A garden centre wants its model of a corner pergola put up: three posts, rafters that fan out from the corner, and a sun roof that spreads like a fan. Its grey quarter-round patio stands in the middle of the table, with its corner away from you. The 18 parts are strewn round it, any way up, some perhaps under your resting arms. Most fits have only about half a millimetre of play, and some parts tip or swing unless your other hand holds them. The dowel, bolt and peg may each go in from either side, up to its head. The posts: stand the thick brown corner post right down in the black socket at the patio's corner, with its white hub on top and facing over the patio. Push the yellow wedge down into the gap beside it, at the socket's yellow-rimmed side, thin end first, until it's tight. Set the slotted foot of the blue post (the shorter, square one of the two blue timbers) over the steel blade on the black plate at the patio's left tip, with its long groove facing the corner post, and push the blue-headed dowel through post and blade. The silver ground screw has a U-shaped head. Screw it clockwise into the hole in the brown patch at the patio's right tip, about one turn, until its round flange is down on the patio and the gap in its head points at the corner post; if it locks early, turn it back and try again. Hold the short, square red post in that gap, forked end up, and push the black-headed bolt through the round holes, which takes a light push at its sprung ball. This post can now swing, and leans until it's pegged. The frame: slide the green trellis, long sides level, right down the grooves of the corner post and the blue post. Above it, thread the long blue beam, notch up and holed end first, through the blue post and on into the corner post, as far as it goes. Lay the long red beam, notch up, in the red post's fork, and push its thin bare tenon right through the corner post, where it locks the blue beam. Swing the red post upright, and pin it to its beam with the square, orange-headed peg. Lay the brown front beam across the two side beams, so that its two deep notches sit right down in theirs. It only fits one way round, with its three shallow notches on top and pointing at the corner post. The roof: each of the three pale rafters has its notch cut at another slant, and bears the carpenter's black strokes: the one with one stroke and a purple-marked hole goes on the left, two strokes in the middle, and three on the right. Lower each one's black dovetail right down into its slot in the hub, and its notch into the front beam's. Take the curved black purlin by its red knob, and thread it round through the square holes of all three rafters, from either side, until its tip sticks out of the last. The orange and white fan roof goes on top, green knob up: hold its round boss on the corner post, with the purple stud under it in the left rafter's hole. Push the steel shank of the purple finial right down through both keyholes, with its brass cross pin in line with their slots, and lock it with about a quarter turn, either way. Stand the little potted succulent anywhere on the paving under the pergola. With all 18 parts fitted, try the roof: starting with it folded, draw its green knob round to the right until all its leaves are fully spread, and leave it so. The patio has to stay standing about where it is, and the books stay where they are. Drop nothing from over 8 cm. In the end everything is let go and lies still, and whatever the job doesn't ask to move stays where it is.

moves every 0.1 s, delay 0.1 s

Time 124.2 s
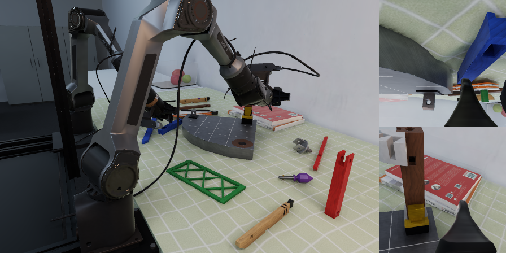C520 R562551450548527583587490452043 L476576472532571563411500546030

R499502499
R499501500
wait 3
L503507507
L506513512501500501500
L508517514
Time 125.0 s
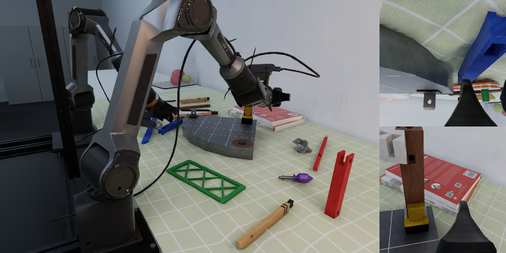C520 R562552450548528583587490452043 L477576472533570563411500546030

L505515510
L503513509
L503513508499500501500
L503513509
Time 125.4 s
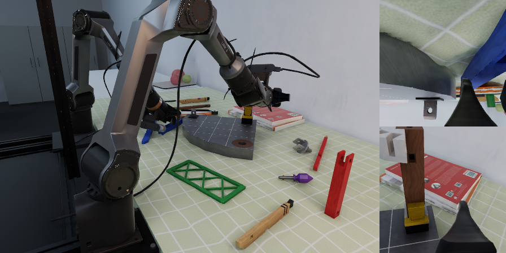C520 R562552450548528583587490452043 L479579476533570564412498547030

L502513508500500502500
L501510506
L501510505
L501510506
